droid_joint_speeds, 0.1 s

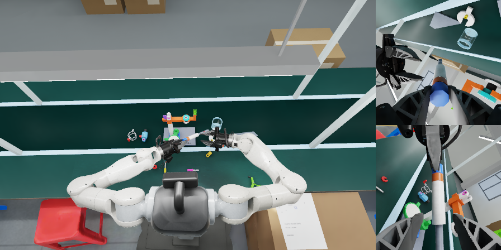R joints -48 -16 28 -103 14 -38 23, 409 -118 281, 27 93 -27, 63 4 77, 40. L joints 51 -25 -24 -128 88 -6 -9, 387 -10 295, 54 -79 -29, 61 61 -51, 21. Camera -152 -30 1395, 50 0 -86, -2 -100 -1

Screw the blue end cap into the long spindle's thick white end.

[0.00, 0.00, 0.00, 0.00, 0.00, 0.00, 0.00, 0.50, 0.13, -0.04, -0.01, 0.34, -0.13, 0.29, 0.69, 1.00]
